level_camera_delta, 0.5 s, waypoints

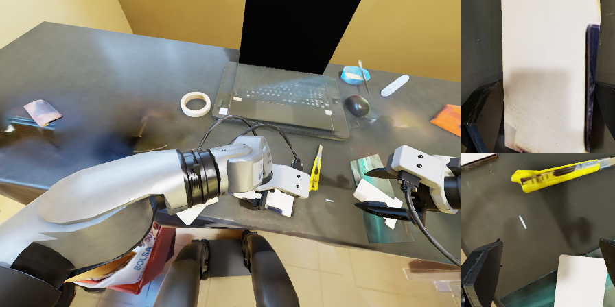R 311 303 72, -34 91 25, 60 1 80, 79. L 108 369 78, 37 92 -15, -31 -2 -95, 72. Camera 381, 4 89 45, 100 -5 0

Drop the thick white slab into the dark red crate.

R500500500501499500501 L500456490500503498488
